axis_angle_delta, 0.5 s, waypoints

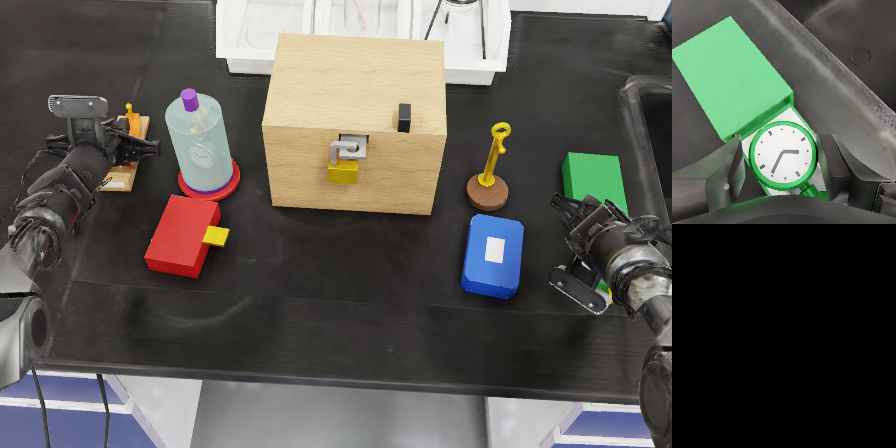R 552 -360 54, 54 -36 -76, -61 -79 -7, 50. L 705 374 49, 92 0 -40, 0 100 0, 0. Camera 17 -17 816, 56 4 -82, 7 -100 0

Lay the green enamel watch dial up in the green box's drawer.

right position: 0.3 -0.3 -0.3; rotation: -0.85 0.11 0.51 3.7; gripper: 3.9
left position: 0.0 0.0 0.0; rotation: 0.56 -0.63 0.53 0.1
